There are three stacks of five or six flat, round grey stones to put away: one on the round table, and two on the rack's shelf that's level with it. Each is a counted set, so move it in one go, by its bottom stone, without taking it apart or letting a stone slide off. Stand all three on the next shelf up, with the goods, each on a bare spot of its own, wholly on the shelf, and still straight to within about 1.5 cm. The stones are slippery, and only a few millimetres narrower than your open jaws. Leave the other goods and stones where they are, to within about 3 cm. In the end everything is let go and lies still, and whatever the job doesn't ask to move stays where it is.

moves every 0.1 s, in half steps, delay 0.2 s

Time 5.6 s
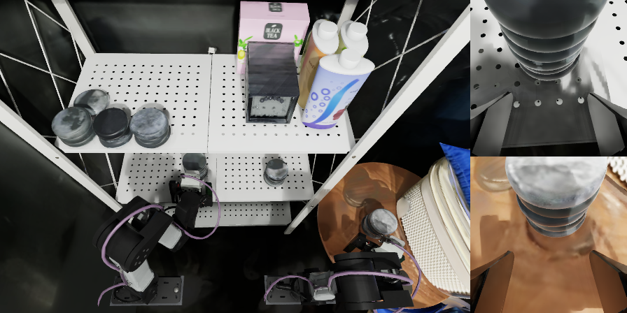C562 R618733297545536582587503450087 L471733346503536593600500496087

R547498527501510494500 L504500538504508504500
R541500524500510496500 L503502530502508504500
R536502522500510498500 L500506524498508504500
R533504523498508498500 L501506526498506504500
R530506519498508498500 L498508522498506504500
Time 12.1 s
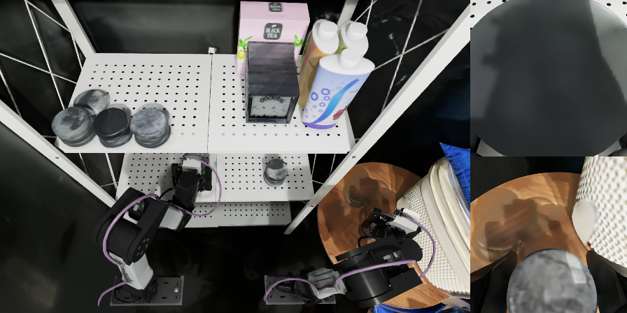C562 R631716314549521585587491452080 L471729358504538592600503494082

R510492503 L502492504
R510492503 L500492504
R510492503502504500514 L502492504
R510492503502504500508 L502492504
R510492503502504498506 L502492504
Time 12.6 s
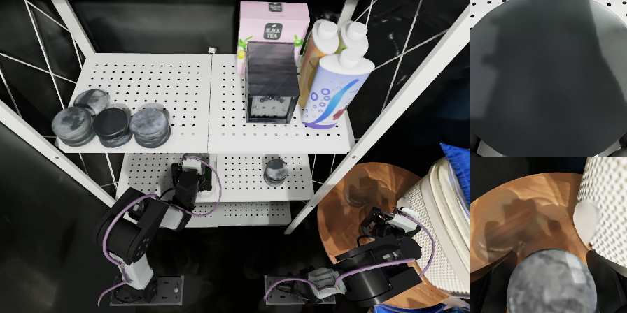C562 R631716315549521585587491452080 L471729358504538592600503494082

R508492503 L500492504
R506494501 L500492504
R504496500 L502492504
R493498493500498500500 L502492504
R484500486500496502500 L502492504
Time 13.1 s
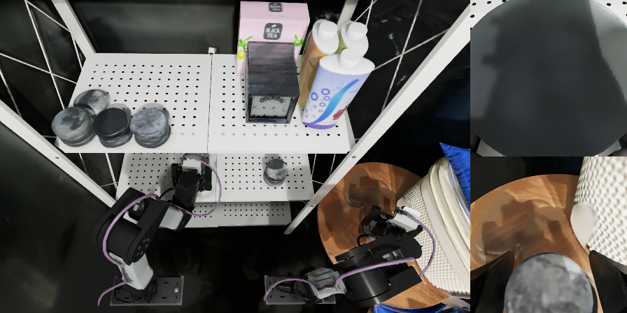C562 R632715315551520584586490450086 L471729358504538592600503494082

R475502476 L500492504
R466502467498494502500 L502492504
R458506460496494504500 L502492504
R452514459497492508500 L502492504
R443530456493490515500 L500492504
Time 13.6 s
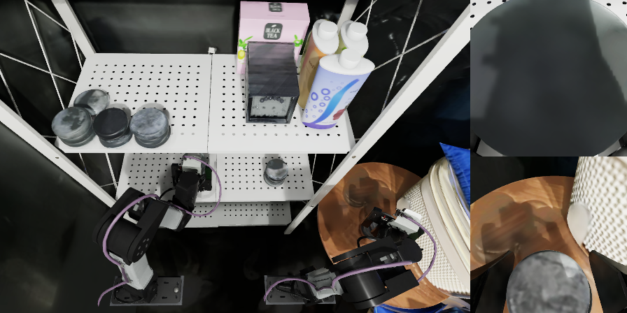C562 R631713311552518583585490449086 L471729358504538592600503494082

R437542450492490519500 L502492504
R432552441488492523500 L503492506
R429556439489494525500 L502492504
R437552454490494523500 L501492506
R440558464490494523500 L502492504
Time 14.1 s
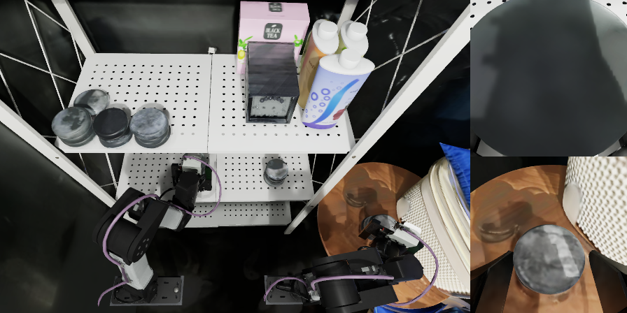C562 R627713302553522582585491447086 L471729358504538592600503494082

R443560470492492523500 L502492504
R447556469492494521500 L502492504
R449548477494494519500 L500492504
R452544487498494516500 L501492506
R455542495500492516500 L502492504
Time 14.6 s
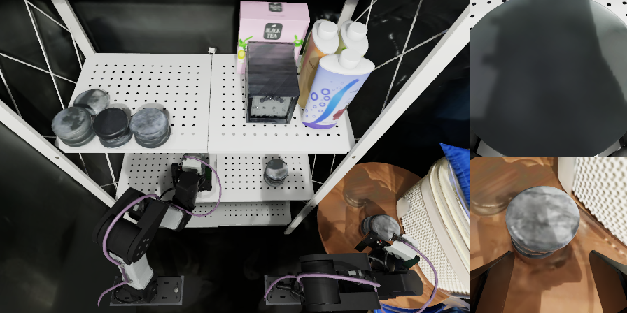C562 R623720293555531578583494445086 L471729358504538592600503494082

R457544496500494516500 L502492504
R460544498500494518500 L502492504
R460546498500494518500 L502492504
R463544496500496516500 L502492504
R465540496500496516500 L503492506
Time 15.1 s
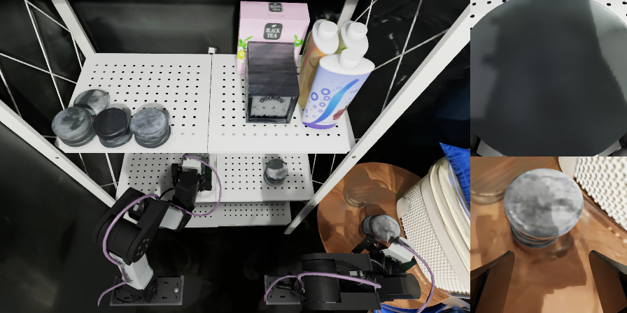C562 R622723292554534577583495444086 L471729358504538592600503494082

R468532497501496512500 L503492506
R470524499501496510500 L501492506
R470522499501496510500 L503492506
R472520499501496508500 L502492504
R472520499501494508500 L500492504
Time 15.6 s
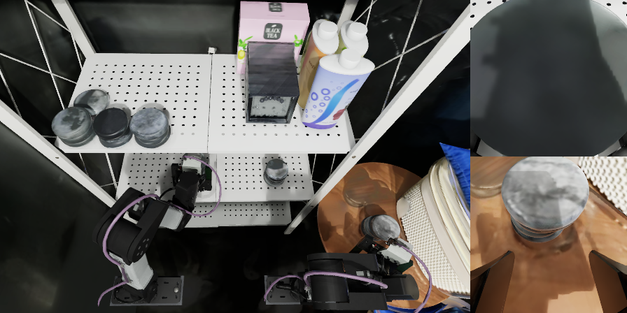C562 R621725291553536577583498444086 L471729358504538592600503494082

R474518501503494508500 L502492504
R480512504503494508500 L503492506
R483510506503496508500 L502492504
R488506503 L502492504
R492504503 L503492506
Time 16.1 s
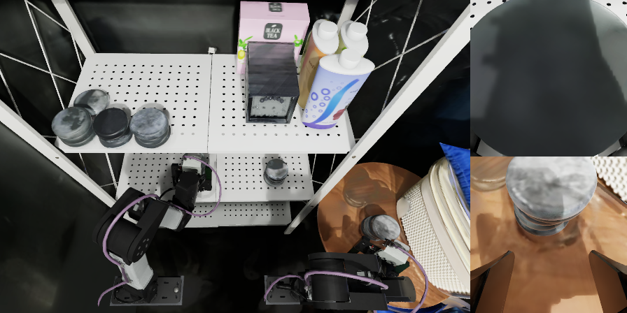C562 R619727291551537578584499445086 L471729358504538592600503494082

L501492506
L501492506
L502492504
L502492504
R514492499500514500500 L501492506
R526486495500526500500 L500492504
R530478499502534498500 L503492506
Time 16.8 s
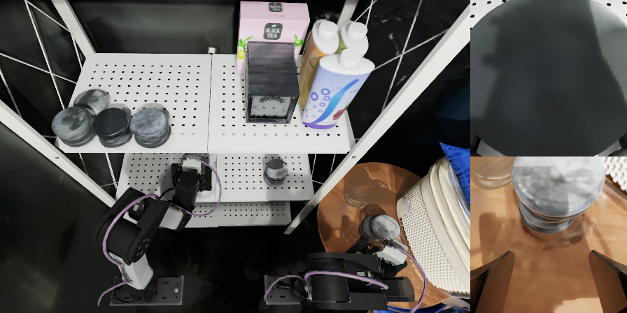C562 R617728291550537578584502446086 L471729358504538592600503494082

R536466502501536492500 L502492504
R539454508502530484500 L502492504
R541448510504526479500 L502492504
R544456516504518479500 L502492504
R546466521506514479500 L503492506
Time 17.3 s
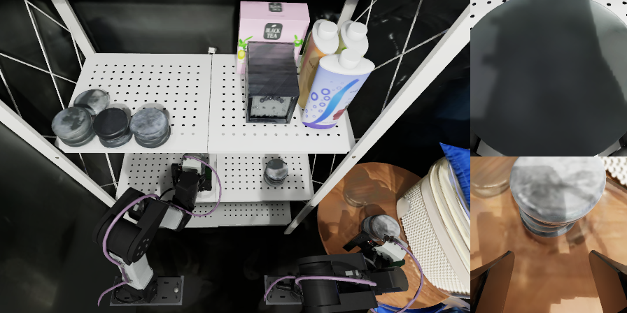C562 R618727294557539572577504437086 L471729358504538592600503494082

R546476521504510483500 L503492506
R548482521505510487500 L503492506
R554470521504510483500 L503492506
R561462524504510481500 L502492504
R565456523504512479500 L502492504
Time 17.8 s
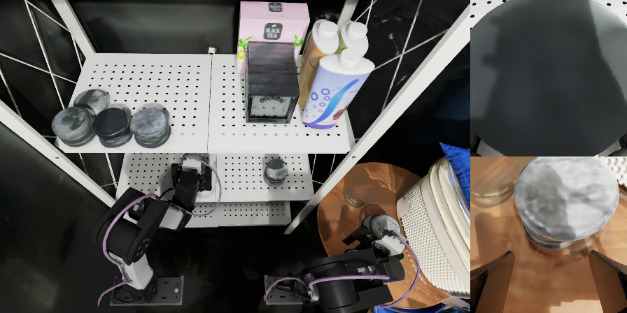C562 R618729298556539572577506437086 L471729358504538592600503494082

R563458522504512479500 L501492506
R554462521504512481500 L503492506
R550464521504512483500 L502492504
R546462515504512483500 L503492506
R544462516504510483500 L503492506
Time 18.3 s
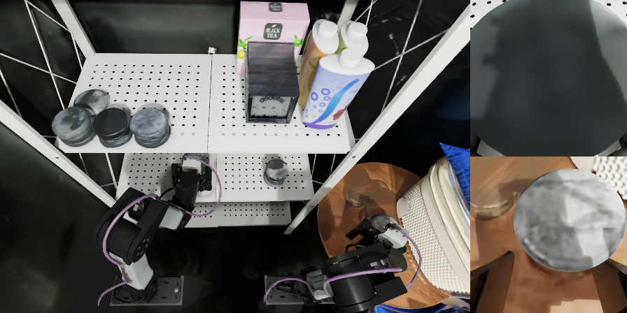C562 R622729302557539573578505437086 L471729358504538592600503494082

R542462518504510483500 L503492506
R540462518504508483500 L502492504
R538462520506508483500 L503492506
R536462522506506483500 L501492506
R535462523506506483500 L503492506
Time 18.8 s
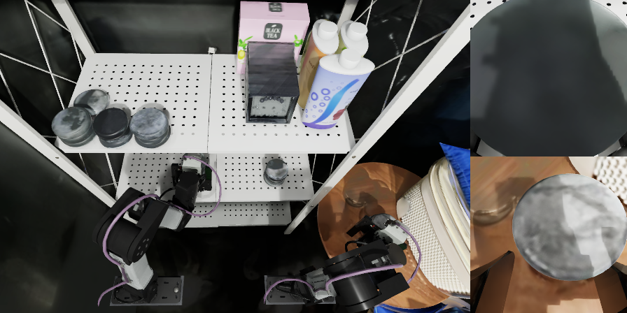C562 R623729304558540571576504435086 L471729358504538592600503494082

R534460521508506483500 L503490506
R534460519508504483500 L503492506
R534460517509504485500 L501492506
R532460517509504485500 L503490506
R532460517509504485500 L503490506
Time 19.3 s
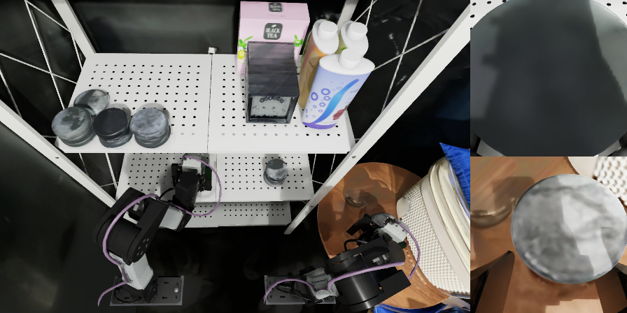C562 R623729305559540570576503435086 L471729358504538592600503494082

R530462515509502485500 L502492504
R525466509507502485500 L503492506
R517476504505502487500 L503492506
R506492499 L503490506
L503490506
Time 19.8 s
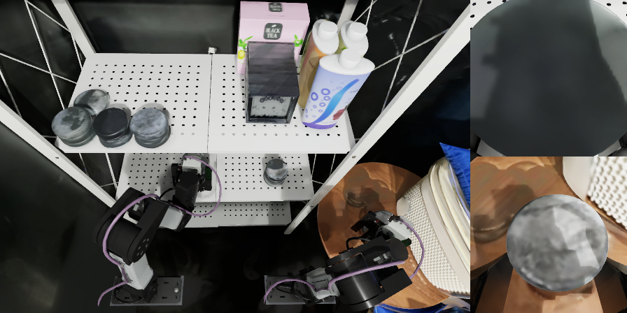C562 R627725307561534571575501434086 L471729358504538592600503494082

R497508494 L502492504
R495510494 L503492506
R493510495 L503492506
R493510495 L503490506
R493510495 L503490506
R493510495 L503490506
R494510497 L503492506
R494510497 L502492504
R494510497 L503490506
R496510496 L503490506
R496508496 L503490506
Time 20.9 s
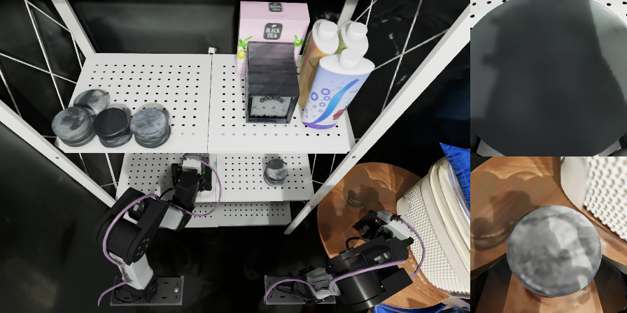C562 R628723308562531572575500434086 L471729358504538592600503494082

R498506498 L502492504
R498506498 L502492504
R498506498 L502492504
R498506498 L503490506
R498510500 L502492504
R500516502500498500500 L503490506
R500522502 L502492504
R506514503501498494500 L502490504
R513500507505498487500 L502492504
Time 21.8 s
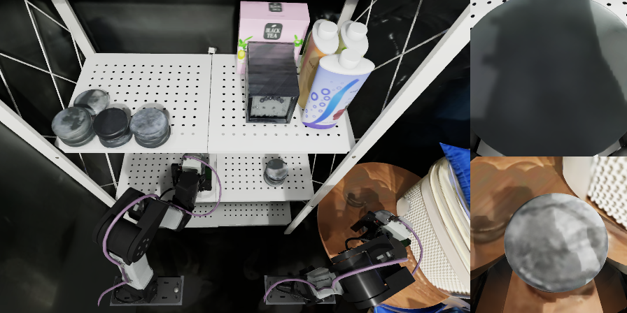C562 R626728307561536571575502434086 L471729358504538592600503494082

R509506505503498492500 L503490506
R509496507505498489500 L503492506
R509488509507498487500 L502492504
R509488509507498487500 L502492504
R509490507505498489500 L503490506
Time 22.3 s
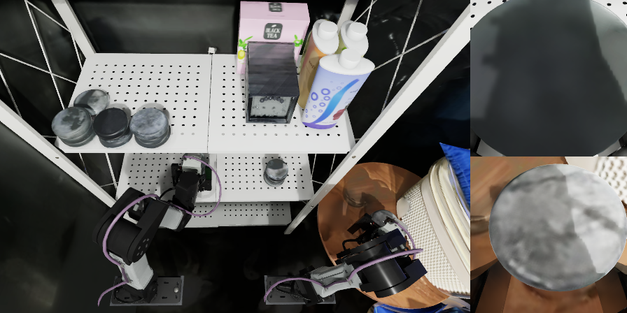C562 R626733307561537570575502434086 L471729358504538592600503494082

R507494505505498491500 L502492504
R504500504503498494500 L502492504
R502500504 L502492504
R500500504 L502492504
R498500504 L503490506
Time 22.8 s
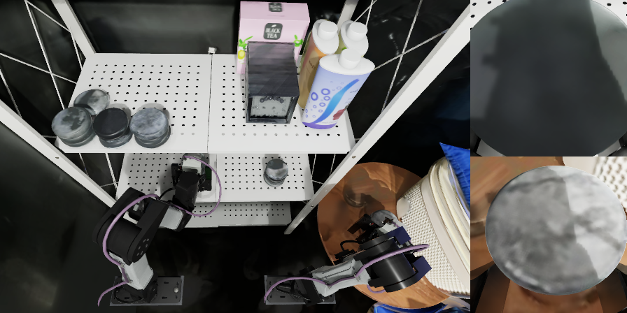C562 R627733307562533571575500434086 L471729358504538592600503494082

R498500504 L503492506
L502492504
L502492504
L503490506
L503492506
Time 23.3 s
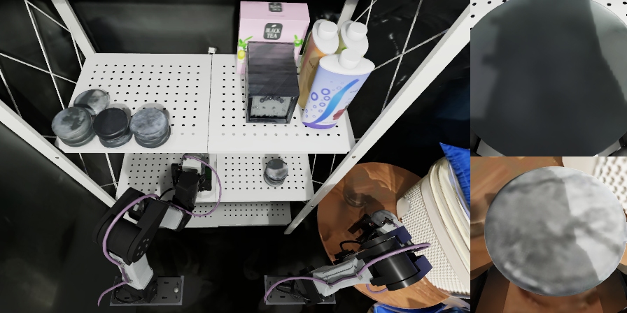C562 R628733307562532571575500434086 L471729358504538592600503494082

L502492504
L503492506
R498500502500500502481 L503490506
R498500502500500502481 L502492504
R500500500500500502486 L502492504
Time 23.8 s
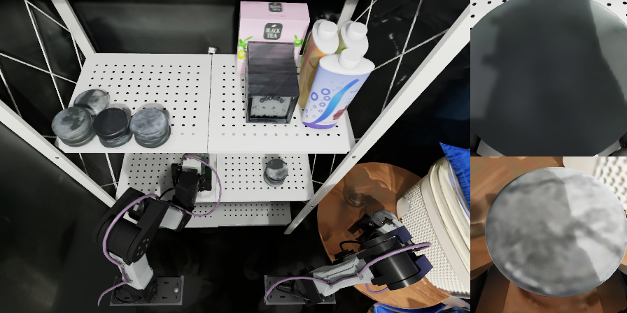C562 R628733308562532572576500434083 L471729358504538592600503494082

R500500498500500502486 L502490504
R500500500500500502486 L502492504
R507480505503500492490 L502492504
R515462509506498483490 L502492504
R521446508510500477490 L500492504
R525430511511500473490 L503490506
R523424512511498473490 L502492504
R523416510511500473490 L503490506
R523414510511500475490 L502492504
R525412509511500475490 L502492504
R525412509510500477490 L503490506
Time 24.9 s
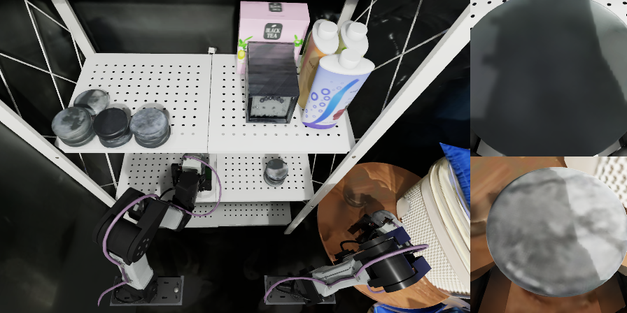C562 R626733307561535571576501434083 L471729358504538592600503494082

R525414509510500479490 L503492506
R529416513511500475490 L501492506
R538418516513500471490 L502492504
R542418518515500466490 L502492504
R544418518515500466490 L503490506
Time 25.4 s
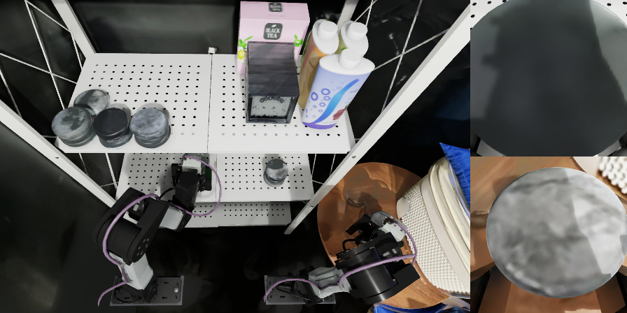C562 R623732306559541570575505434083 L471729358504538592600503494082

R544418518515500466490 L503490506
R542418518515500466490 L502492504
R544420518515500466490 L503490506
R544422518514500464490 L502490504
R542428516513500467490 L502492504
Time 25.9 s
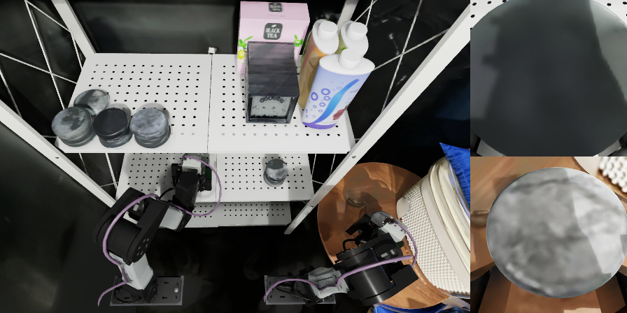C562 R623731306559540570575505434083 L471729358504538592600503494082

R536434514511498469490 L503490506
R531440513511500471490 L503490506
R527446511509498473490 L502492504
R523454510508498477490 L502492504
R519462508506500481490 L502490504
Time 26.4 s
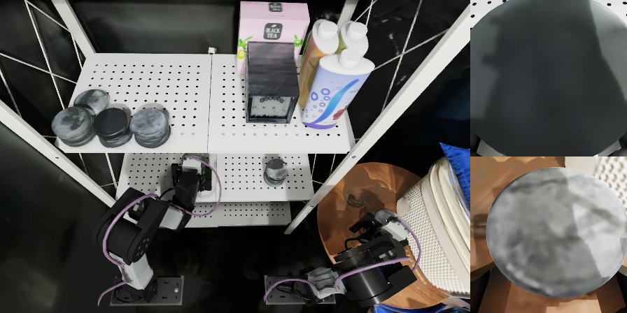C562 R626728307561536571575503434083 L471729358504538592600503494082

R513470507504498483490 L501490506
R509476505505498487490 L503490506
R506482501503500492490 L502492504
R502488504501498494490 L501492506
R502492502 L502492504
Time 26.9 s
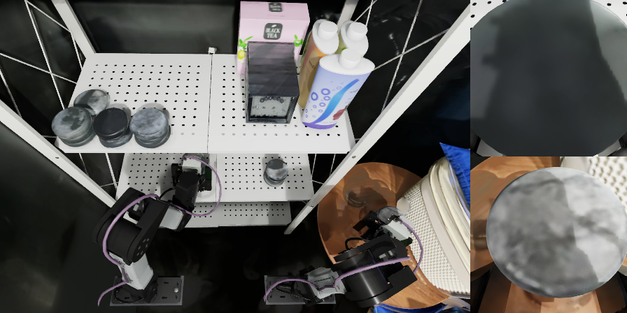C562 R628724308563530572575499434083 L471729358504538592600503494082

R502494502 L502492504
R502494502 L502492504
R502494502 L502492504
R504494500 L503492506
R504494500 L503484510506500497490
